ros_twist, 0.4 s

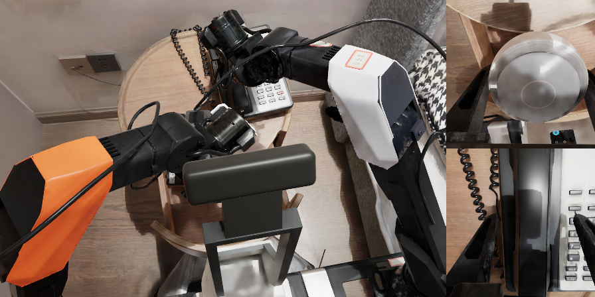R 464 -66 670, 59 1 -81, 3 -100 2, 71. L 241 40 657, 21 -4 -98, -17 -99 1, 79. Camera 30 36 1307, 37 -6 -93, -17 -98 0

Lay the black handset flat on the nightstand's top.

right_twist: {linear: {x: 0.017, y: 0.002, z: -0.032}, angular: {x: 0.00, y: 0.00, z: 0.00}}
right_gripper: {position: 0.072}
left_twist: {linear: {x: -0.085, y: -0.059, z: -0.066}, angular: {x: -0.01, y: -0.02, z: 0.03}}
left_gripper: {position: 0.060}
